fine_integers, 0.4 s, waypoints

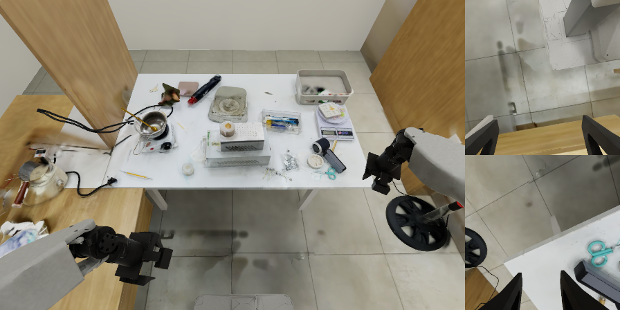R 522 -432 123, -5 2 -100, 46 89 0, 35. L 251 268 171, -6 -34 -94, -99 16 1, 74. Base. Head 0 58. Camera 160 59 856, 53 0 -85, -1 -100 0
52204,-43239,12286,-7276,-30024,-151,3456,25066,26794,17142,18488,-21716,3219,7428,0,0,0,0,10093

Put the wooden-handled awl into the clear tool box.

52201,-43244,12283,-7284,-30021,-148,3431,25070,26796,17143,18490,-21716,3219,7444,1958,331,0,0,10092
